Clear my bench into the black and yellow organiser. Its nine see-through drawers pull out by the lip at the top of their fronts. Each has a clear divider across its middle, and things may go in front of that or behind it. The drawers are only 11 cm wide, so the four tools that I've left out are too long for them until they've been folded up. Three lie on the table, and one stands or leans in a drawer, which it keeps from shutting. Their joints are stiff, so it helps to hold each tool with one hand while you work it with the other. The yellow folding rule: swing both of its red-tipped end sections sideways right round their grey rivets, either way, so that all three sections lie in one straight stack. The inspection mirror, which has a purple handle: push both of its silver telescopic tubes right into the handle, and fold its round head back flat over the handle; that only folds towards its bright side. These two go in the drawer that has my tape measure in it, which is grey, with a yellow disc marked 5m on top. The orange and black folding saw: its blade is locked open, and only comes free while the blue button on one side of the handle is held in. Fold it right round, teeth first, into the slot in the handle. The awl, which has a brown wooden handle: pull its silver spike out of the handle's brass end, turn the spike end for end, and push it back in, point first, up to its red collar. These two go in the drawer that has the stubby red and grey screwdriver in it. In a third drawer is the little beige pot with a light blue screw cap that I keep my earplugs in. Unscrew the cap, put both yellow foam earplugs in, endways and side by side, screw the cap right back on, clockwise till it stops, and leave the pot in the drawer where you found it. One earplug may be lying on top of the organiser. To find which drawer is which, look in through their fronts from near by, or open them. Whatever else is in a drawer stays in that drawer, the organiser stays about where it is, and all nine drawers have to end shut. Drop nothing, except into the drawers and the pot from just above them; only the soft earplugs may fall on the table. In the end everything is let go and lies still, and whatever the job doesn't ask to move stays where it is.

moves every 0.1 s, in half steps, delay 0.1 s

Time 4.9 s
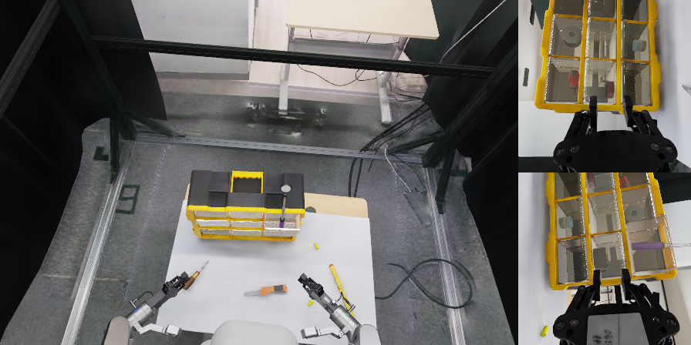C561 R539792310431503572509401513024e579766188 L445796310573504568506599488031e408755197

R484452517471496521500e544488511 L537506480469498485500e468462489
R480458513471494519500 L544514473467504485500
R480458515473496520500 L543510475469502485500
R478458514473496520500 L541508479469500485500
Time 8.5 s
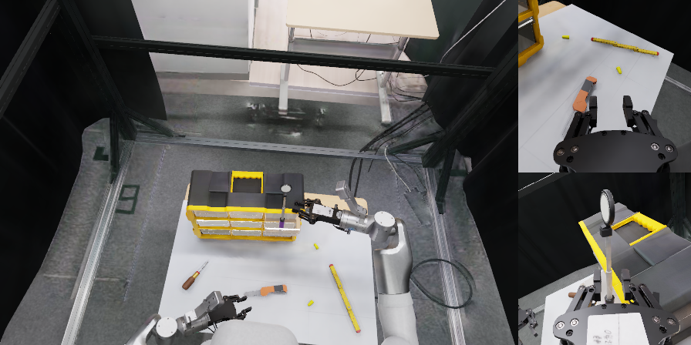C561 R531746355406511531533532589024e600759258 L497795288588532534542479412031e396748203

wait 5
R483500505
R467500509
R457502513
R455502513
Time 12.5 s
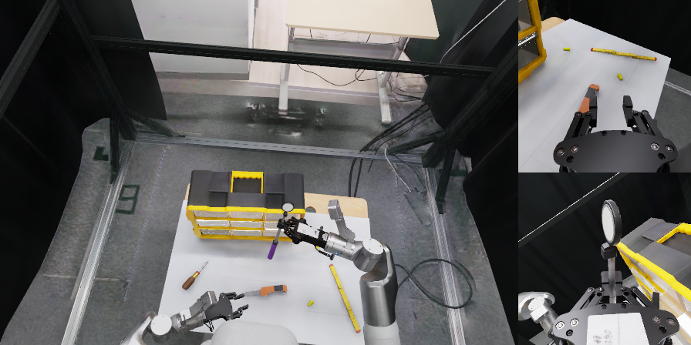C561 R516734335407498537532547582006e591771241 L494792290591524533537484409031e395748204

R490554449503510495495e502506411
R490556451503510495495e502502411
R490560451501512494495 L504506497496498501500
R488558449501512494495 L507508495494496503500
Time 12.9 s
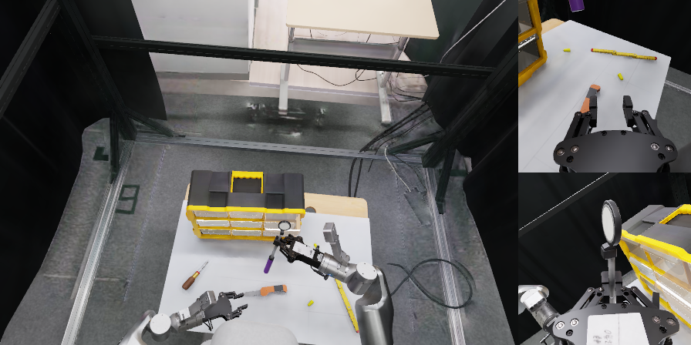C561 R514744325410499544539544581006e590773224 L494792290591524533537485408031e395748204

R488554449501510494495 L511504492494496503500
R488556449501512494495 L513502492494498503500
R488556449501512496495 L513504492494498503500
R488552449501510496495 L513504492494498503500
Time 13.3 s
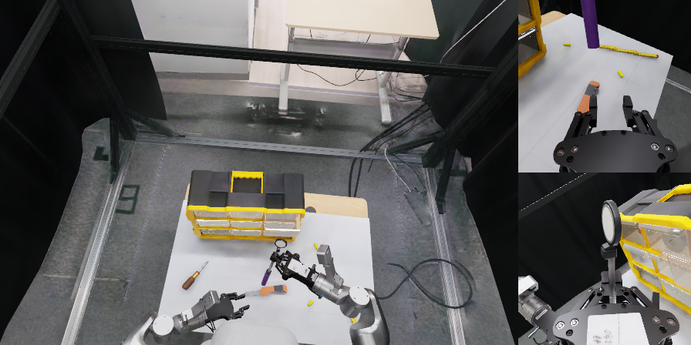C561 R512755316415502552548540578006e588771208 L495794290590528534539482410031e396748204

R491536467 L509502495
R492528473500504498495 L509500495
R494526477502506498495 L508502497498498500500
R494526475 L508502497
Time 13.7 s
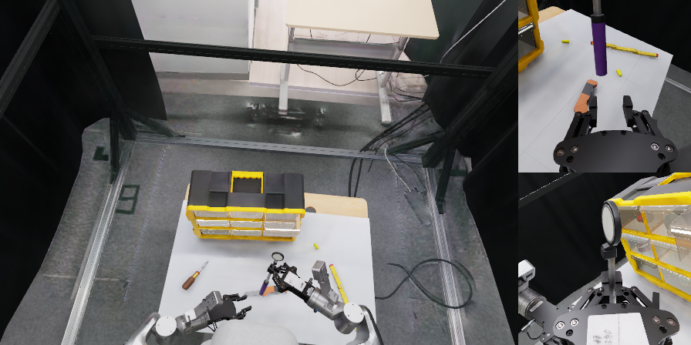C561 R510762310417503556553538576006e587767197 L497794289589530534540481411031e396749203

R495520479500504500495 L506502497496498501500
R495516483 L505502495
R494514487500502498495 L506500497
R496512488 L505500495
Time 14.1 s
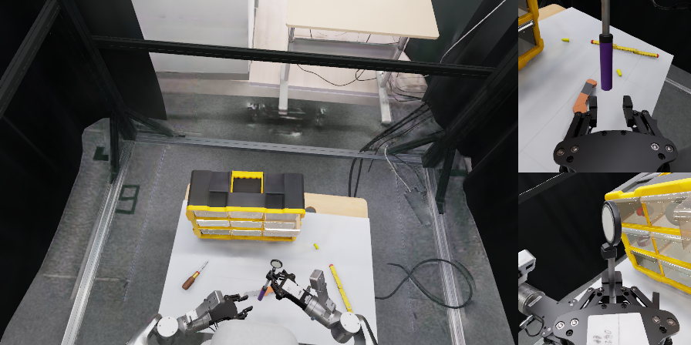C561 R510765306419503558555537575006e586765192 L498794289589531535541480411031e397749203

R496510490500502500495 L504502497
R496510490 L504502497498500502500
R496510490500502498495 L504502497
R499510492 L504498497
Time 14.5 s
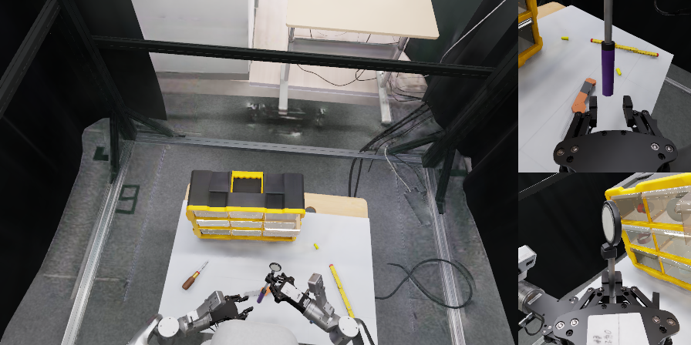C561 R509767305419504559556536574006e585764189 L498795288588532534542479411031e397749203

R499504494
hold
hold
hold
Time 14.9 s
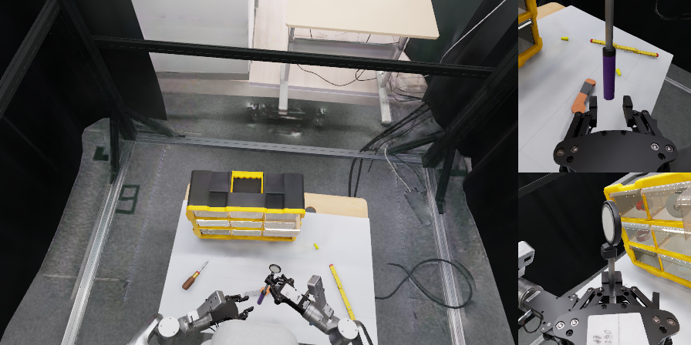C561 R509768304420504560557536574006e585763188 L498794288588532534542480411031e397750203

L519508505
L532514509
L532514513
L520508509
L515508508
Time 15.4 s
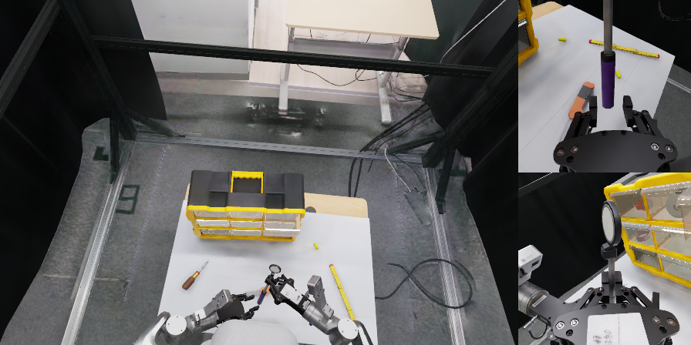C561 R509768304420504560557536574006e585763188 L503796290588532534542479411031e400754205

L515508508
L515508508
L515506506
L513508506
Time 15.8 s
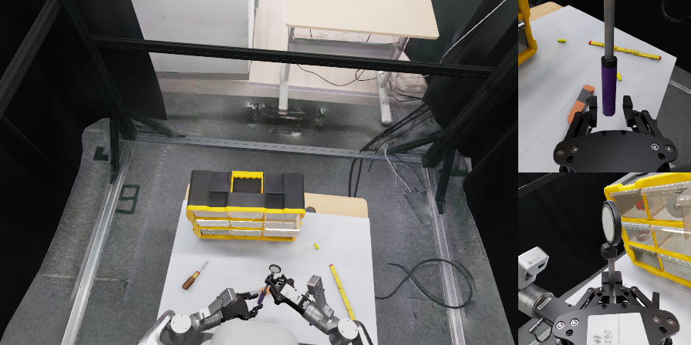C561 R509768304420504560557536574006e585763188 L506797291588532534542480411031e401757206

L513508506
L511508506
L509506505
L505504503500500500469
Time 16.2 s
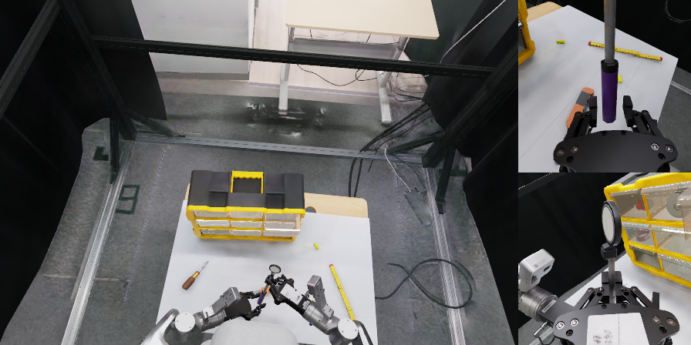C561 R509768304420504560557536574006e585763188 L509799292589532534541480411031e403759207

L502502502500500500469
L500502500500500500481
L500502500500500500485
L500502500500500500485
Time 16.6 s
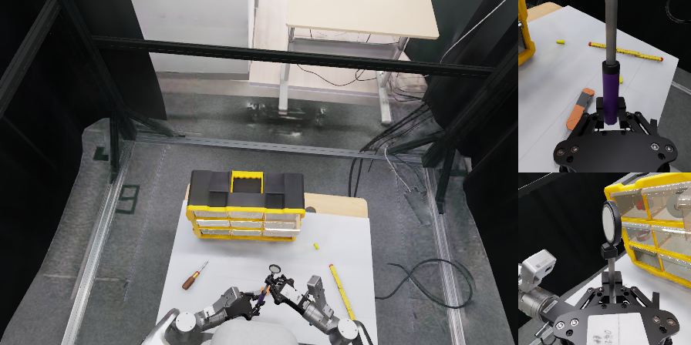C561 R509768304420504560557536574006e585763188 L509799292588532534542480411016e404759207

L500502500498500500485
hold
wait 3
R500500500500502500518
R500500500500502500518
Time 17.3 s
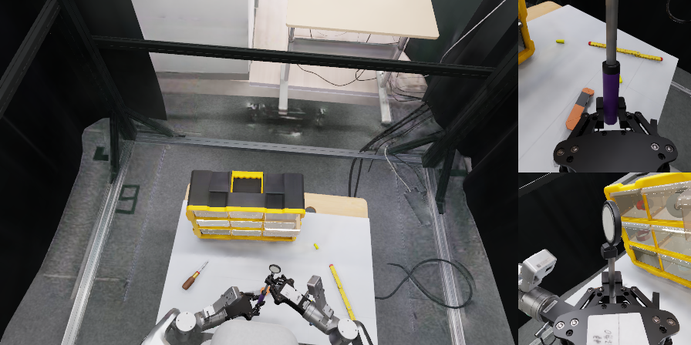C561 R509768304420504560557536574006e585763188 L509799292589532534541479411016e404760207

R498498500500500502515
hold
hold
hold
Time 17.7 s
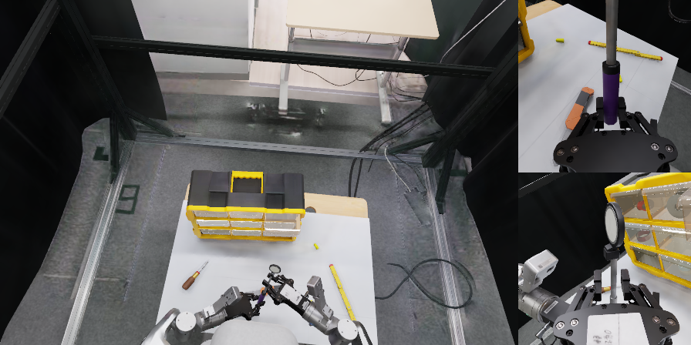C561 R509768303420504560557536574023e585762187 L509799292588532534542479412016e404760207

hold
R526500484
R549498466
R546504469
R547504501499502506500 L502496516499508508490
R555498530501504518500 L505492534496516515490
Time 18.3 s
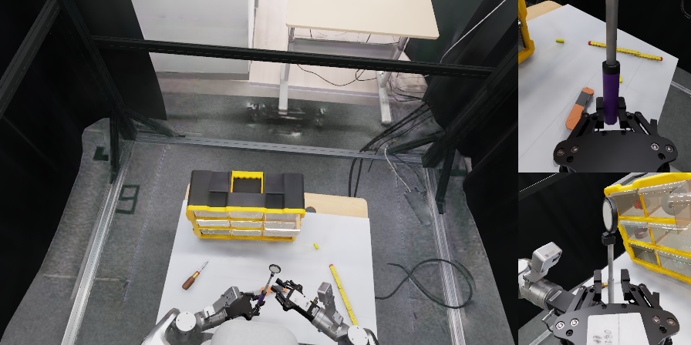C561 R515768299420503560557536574023e587757183 L509799292588532534542479411016e404760207

R548504533502506514500 L507484533500514512490
R548502533502506514477 L507484533502516512490
R555498538501506520477 L509488533499520516490
R548500535500506514487 L504488536500514514490
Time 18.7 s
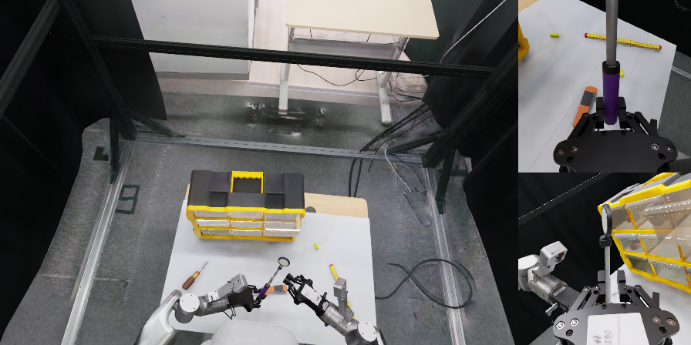C561 R526767305422491562553544573007e587760186 L510798298588543522533480408016e404765220

R544500534502504514500 L505486534500512512490
R546498533503504518500 L504492528496514515490
R548500533500506516500 L505490532500514512490
R527500520499502508500 L503494522501508508490
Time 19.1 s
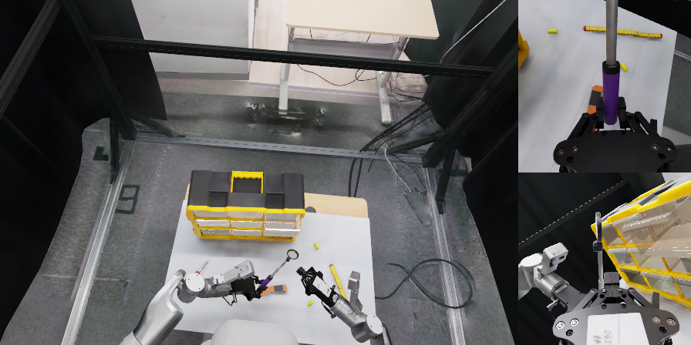C561 R535766311425481564549549572000e586764191 L511796304585551513526481405016e404769235

R523500517501502506500 L500498516499506508490
R523498517501502508500 L502498512497508507490
R523500517501502508500 L500496516499508506490
R520500513501502506500 L500498514501506506490
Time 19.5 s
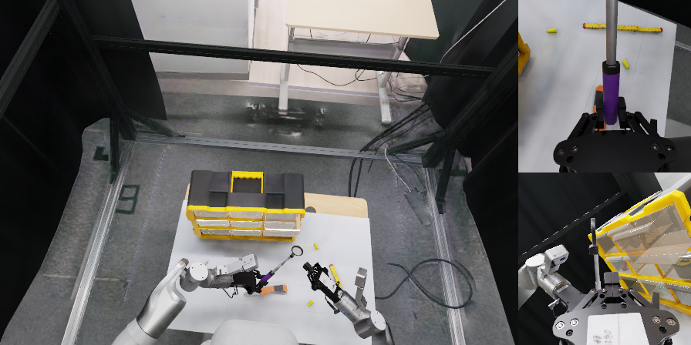C561 R539766315427477565547552572000e586766194 L512795307583555508522481404016e405769243

R516500512 L502498510501504506490
R514500510501502504500 L501500506499504504490
R513498508 L501500506499504504490
R513500508499502504500 L499500508
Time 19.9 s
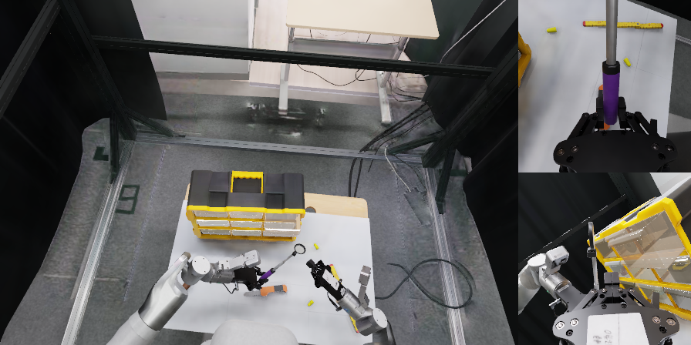C561 R542766317429474565546553571000e585767196 L512795309581558505519481404016e405769248

R511500508 L501498508499504504490
R509500507501500504500 L501500504
R507498503
R502500502
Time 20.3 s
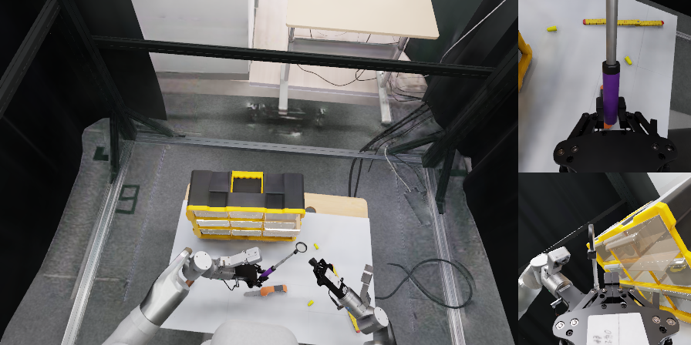C561 R544766318430472565545554571000e585768197 L512794310580559503518481403016e406769252

hold
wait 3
R498462514
R496426529502498500500
R495400533506494497500
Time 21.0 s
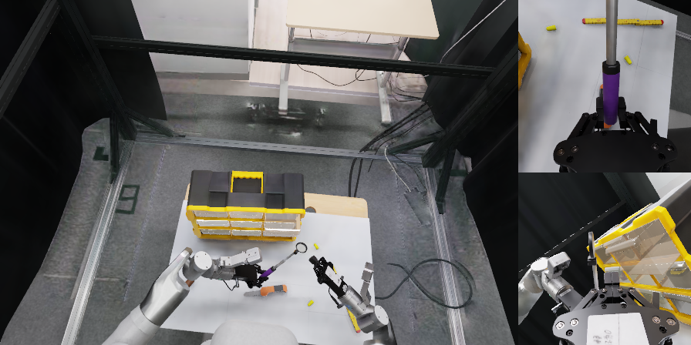C561 R544762320430472566544555571000e586769198 L512795310580560503518481403016e406769252

R495400533504494497500
R475432536
R457466537
R452512514
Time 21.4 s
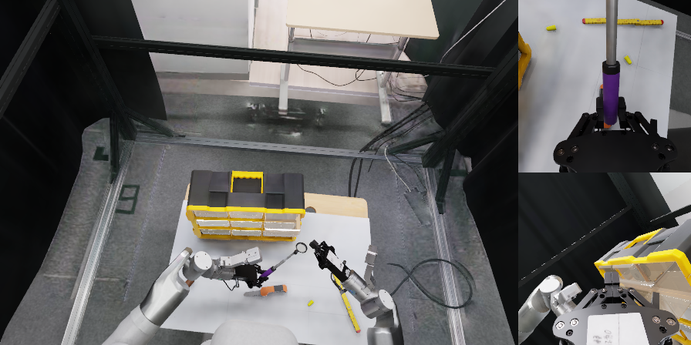C561 R541747327428472563543554573000e588770205 L512795310580560503518481403016e406769252

R456538491
R459556482e466508479
R460560480e466508479
R460558480
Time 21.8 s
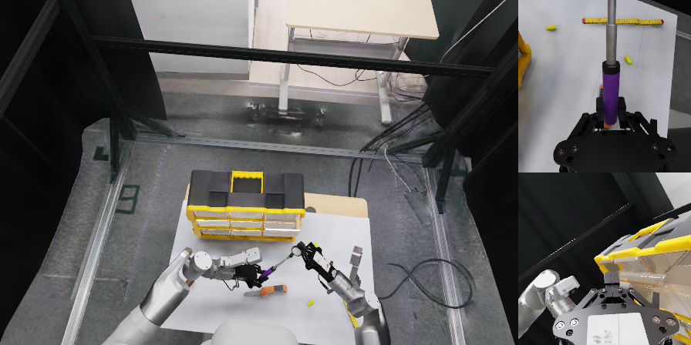C561 R532753326428471563543552574000e584773205 L512795310580560503518481403016e406769252

R460560480
R460562480
R460564480
R469548485
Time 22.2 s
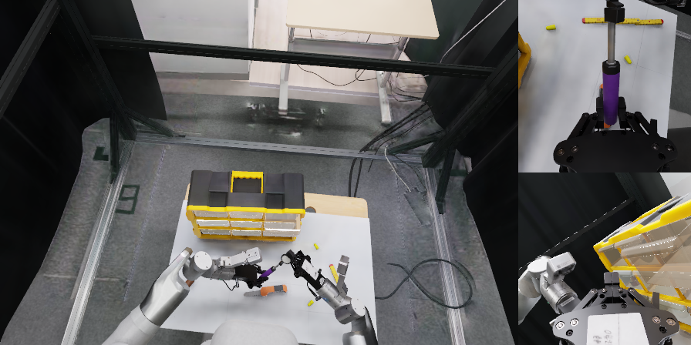C561 R525764323428471563543552574000e579774202 L512795310580560503518481403016e406769252

R482530491
R489520494
R487522494
R502504502
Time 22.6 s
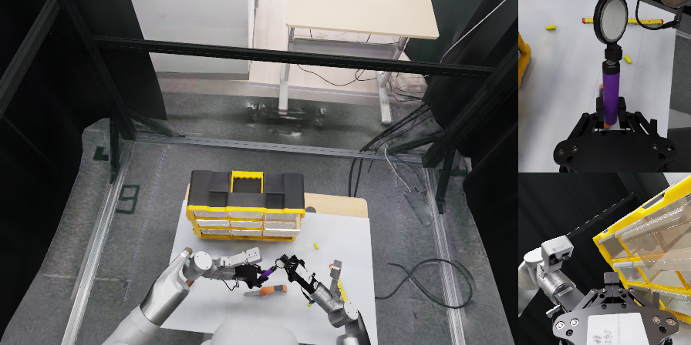C561 R521769321428471563543553573000e577774202 L512795310580560503518481403016e406769252

R516488510
R523504517
R523524521
R507534509
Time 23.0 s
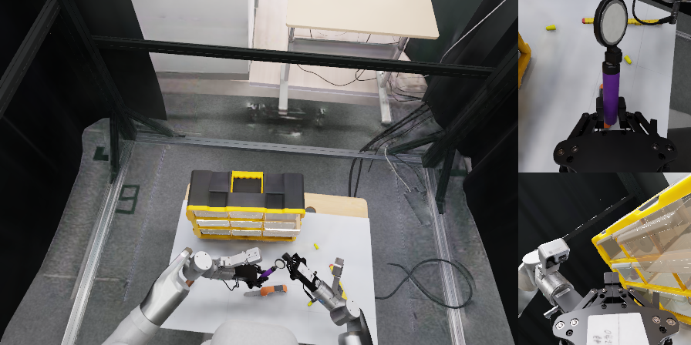C561 R523770323428471563542553573000e577774203 L512795310580560503518481403016e406769252

R491528497
R480526489
R480526487
R481510481
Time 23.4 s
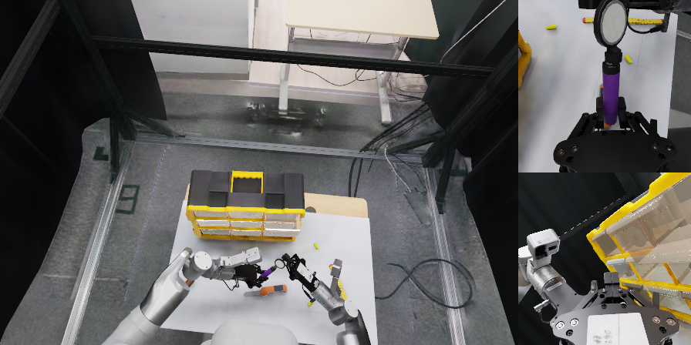C561 R523775323428471563543553573000e576775204 L512795310580560503518481403016e406769252

R486486478
R490474477
R490476475e489490471
R483482470e485490470
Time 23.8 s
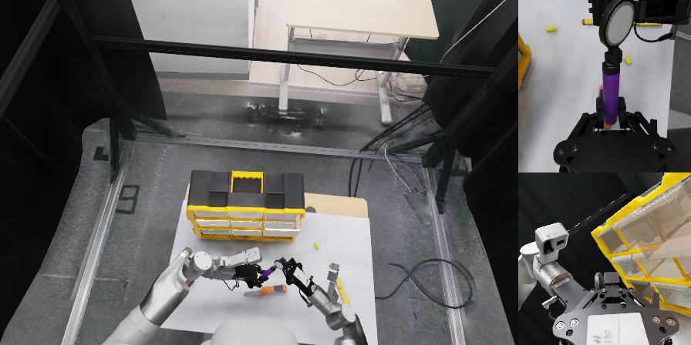C561 R520773319428472563543553573000e575774200 L512794310580559503517481403016e406769252

R481486471
R477496471
R475502471
R474510474
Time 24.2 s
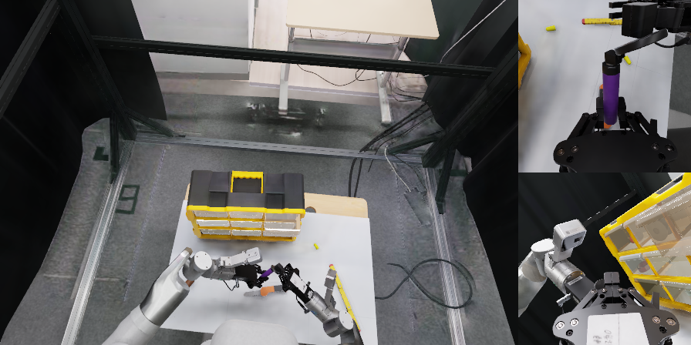C561 R517770314428471563543553573000e573772196 L512794310580560503517481403016e406769252

R474516476
R475522480
R475530484
R478534489
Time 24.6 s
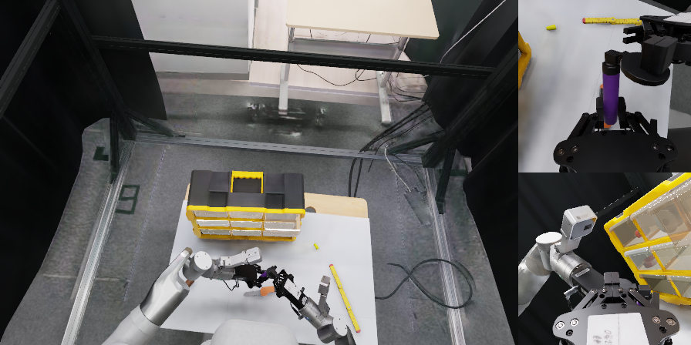C561 R512773310428471563543553573000e571771193 L512795310580560503518481403016e406769252

R483536495
R490524498
R494522501
R494520503
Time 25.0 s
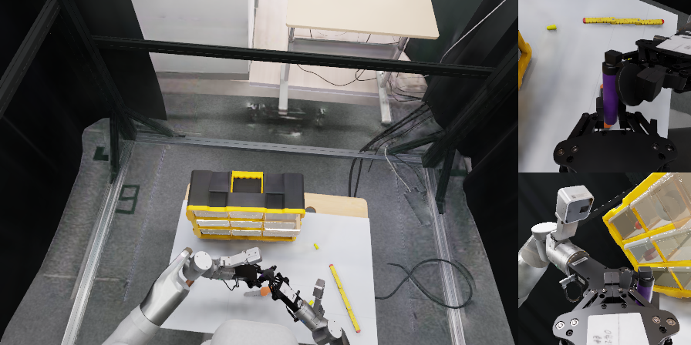C561 R509778309428471563543553573000e569772193 L512795310580560503518481403016e406769252

R494522503
R496518503
R498512502
R501510506
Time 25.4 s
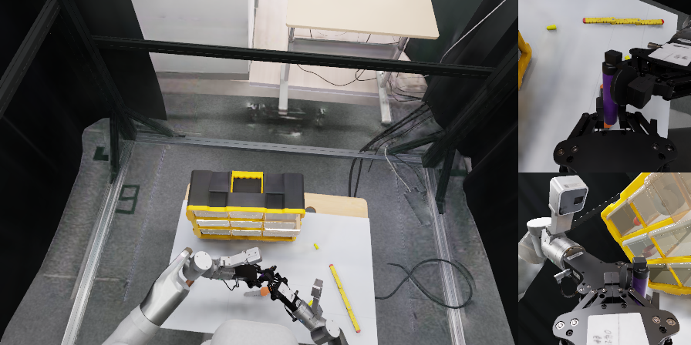C561 R508781309428471563542553573000e568773194 L512795310580560503518481403016e406769252

R503510508
R505510509
R505508507
R503506506
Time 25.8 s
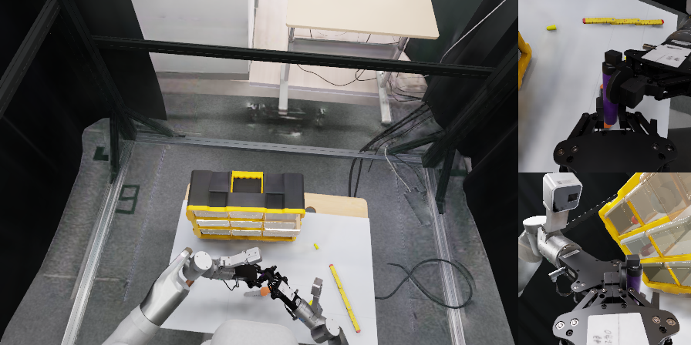C561 R508783310427471562542553573000e568774196 L512795310580560503518481403016e406769252

R503504504
R503504504
R505504503
R505504503
R505504503
R505504503
R505504503
R521494480
R538484458
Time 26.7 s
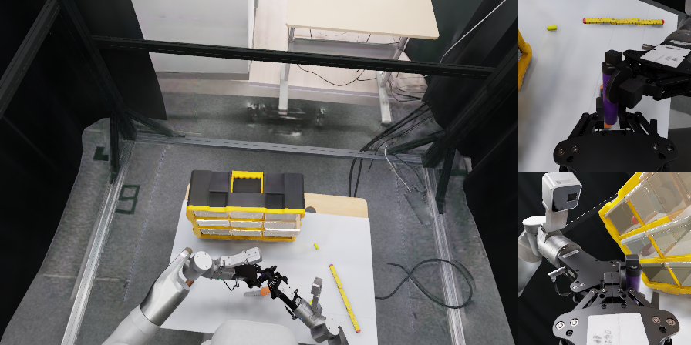C561 R508783311427471562542553574000e568774196 L512795310580560503518481403016e406769252

R529488463
R533494466
R551496462
R549502466
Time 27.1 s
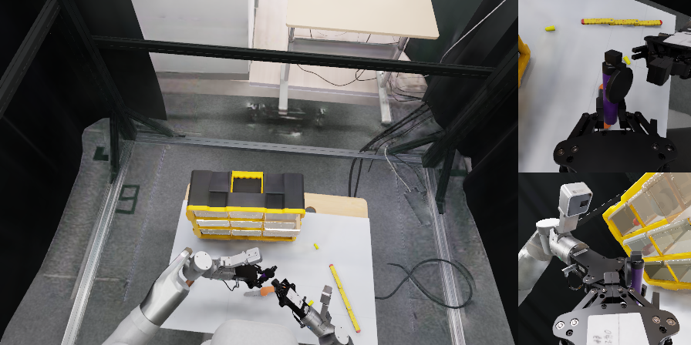C561 R516780303428471563542554573000e572769190 L512794310580559502517481403016e406769252

R523498490506504485500 L497502505
R504492510514508472500 L495502507
R499486518517510467500 L491502509
R501488518517512469500 L491502509
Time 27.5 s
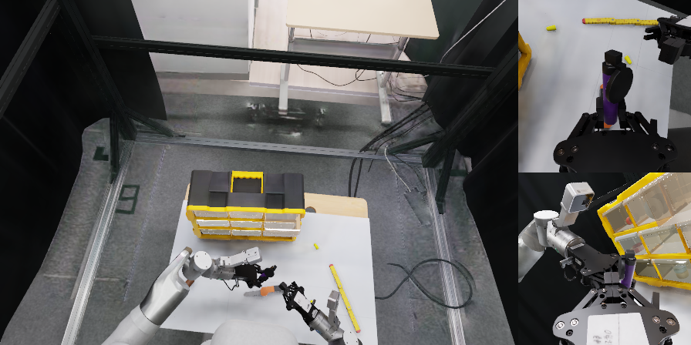C561 R521780302427476564550546574000e575766186 L512795310580560503517481403016e406769252

R501488518517512469500 L491502509
R501488518515510469500 L493502509
R499486518517510469500 L492500511500500498490
R499486518517510467500 L491500509
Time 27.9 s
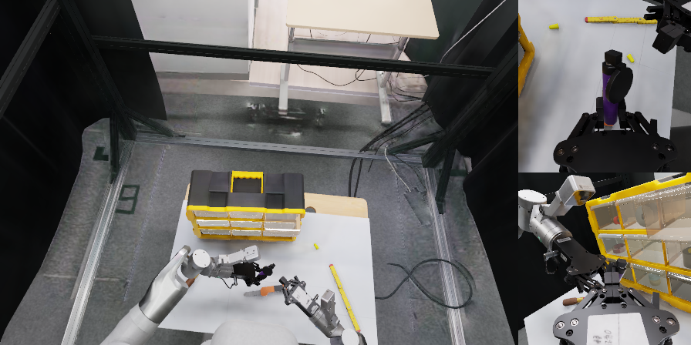C561 R521779307428486568565521573000e575766186 L511795312580559503517481403016e405768253

R499486518515510469500 L491502509
R501484518517510469500 L491502509
R501486518517512469500 L491500509
R501486520517512469500e483504497 L491500509
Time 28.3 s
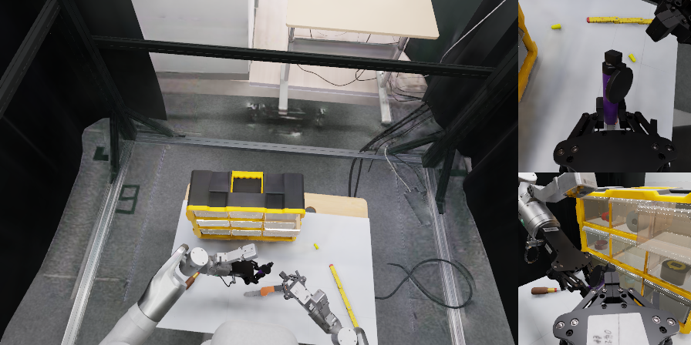C561 R520777310430494572572499570000e575765186 L509795313581559502517481403016e405768253

R499486518515510469500 L493500509498500498490
R501484520515510469500 L491502509
R499484520517510469500 L492502511
R497484521518510471500 L492500511
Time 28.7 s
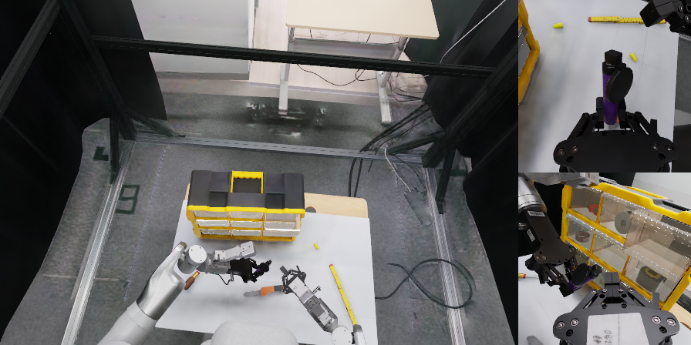C561 R521776315436502577574471561000e572766185 L508795315581558502517480404016e404767254

R497484519516510471500 L491500509
R497484519515510469500 L491500509
R497482521517510469500 L491500509
R497482521518510471500 L491500509500500498490
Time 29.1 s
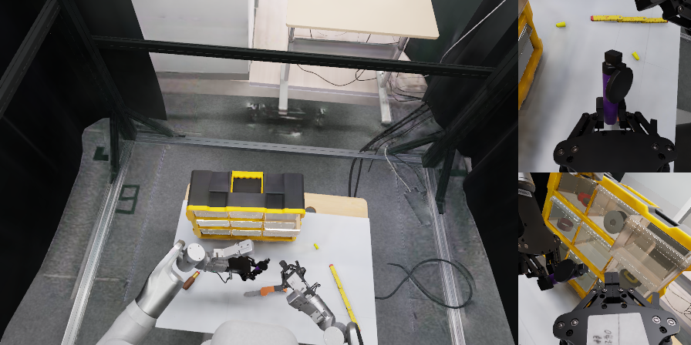C561 R521774319443507582568448551000e571767186 L507795316581558502517480404016e404767254

R499484518518510471500 L491502509
R497484519517510469500 L491502509
R497484519517512469500 L493500509
R497484519518510471500 L493500509
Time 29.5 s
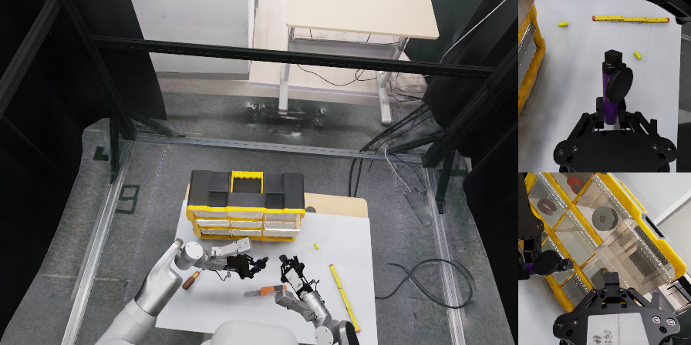C561 R521772323452509587557428539000e570769188 L506796318582558502516479404016e404767255

R497484519516510471500 L491500509
R497484521515510469500 L491500509498498498490
R495482519518510471500 L492500511
R497484521518510471500 L491502509
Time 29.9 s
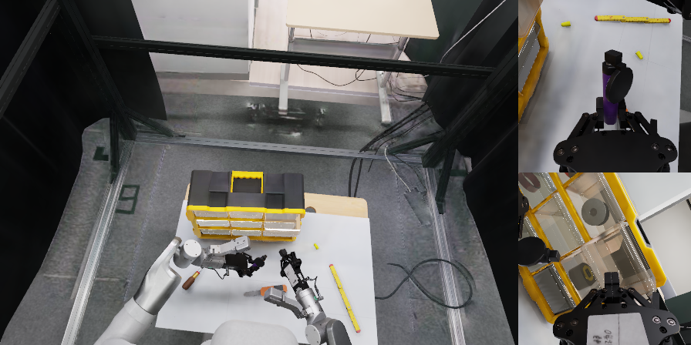C561 R521770327461508592541413525000e568770190 L504796319582557502517479404016e403766255

R497488519515510469500 L491502509
R497488519515510469500 L491500509
R497486519515510469500 L491500509
R497488521515510469500 L491500509
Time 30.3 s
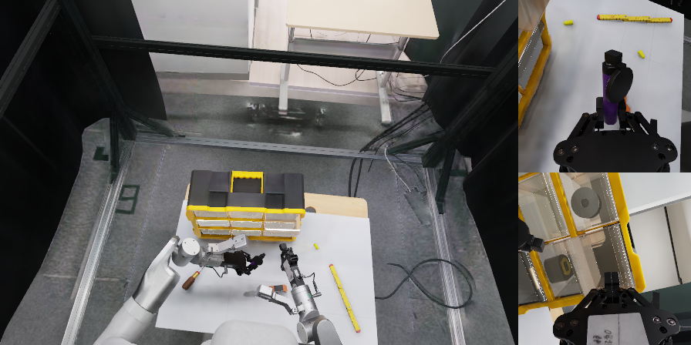C561 R521767331470506595521403512000e568773194 L503796321582557502517479404016e403766256

R497486521518510471500 L491500509500500498490
R497488521518510471500 L493500509
R497494531509506482500 L495500507
R497496543 L497500505
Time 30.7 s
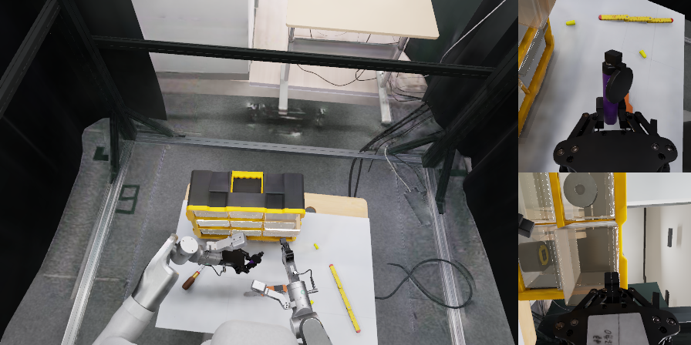C561 R522766336477500597501400501000e567775199 L502796322582557502517478404016e403766256

R500496553 Le493492505
R504496554 Le491492505
R504496540
R503496532
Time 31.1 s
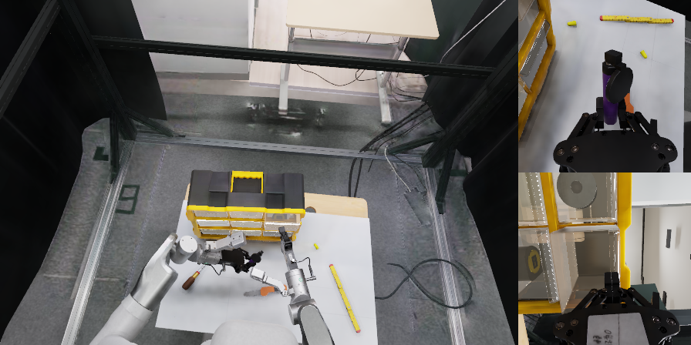C561 R521765345477500597500400500000e565779207 L502796323583556502517478404016e402765257

R502500528
R502500526e511506531
R501500522e514504528
R501500518
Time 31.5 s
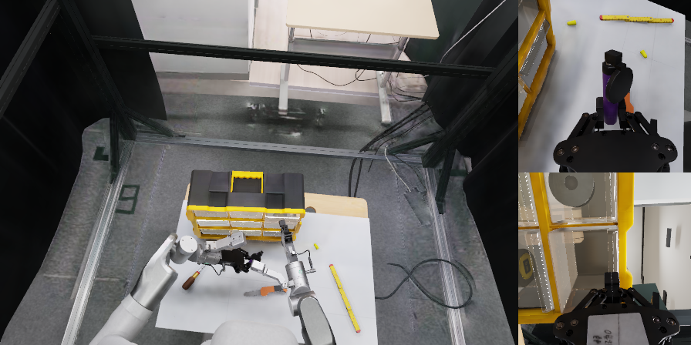C561 R522765350478500597500400500000e565780213 L502796323583556502517478404016e402765257

R500500512
R502500510
R502500510
R502500512
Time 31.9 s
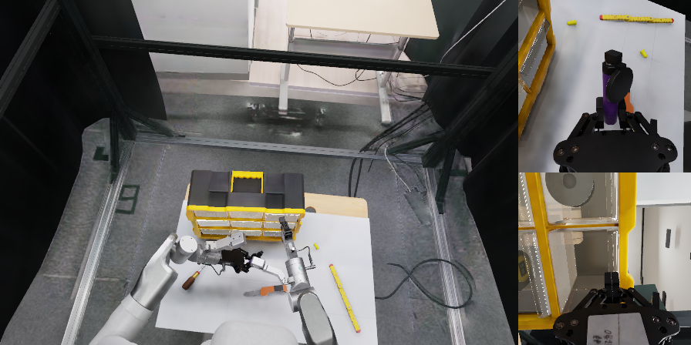C561 R522765353477500597500400500000e566781216 L502796323583556502517478404016e402765257

R502500512
R501500508e510500513
Re511500508
hold
